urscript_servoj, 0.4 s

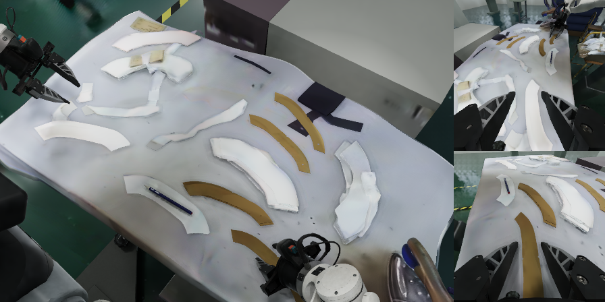R joints -96 -36 87 -96 12 9 69, 350 -241 11, 19 70 -69, 97 -26 0, 47. L joints 59 4 -44 -92 -52 -1 -65, 368 337 151, 23 -69 -68, -95 -31 0, 50. Camera 43 -345 945, 43 31 -85, 58 -82 0
servoj([-1.6748, -0.6325, 1.5169, -1.6744, 0.2031, 0.1609, 1.2079]) # right
rq_move(110) # right
servoj([1.0276, 0.0750, -0.7611, -1.6085, -0.9061, -0.0145, -1.1429]) # left
rq_move(101) # left

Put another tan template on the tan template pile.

servoj([-1.6707, -0.6149, 1.4913, -1.6670, 0.2220, 0.1490, 1.1856]) # right
rq_move(112) # right
rq_move(99) # left
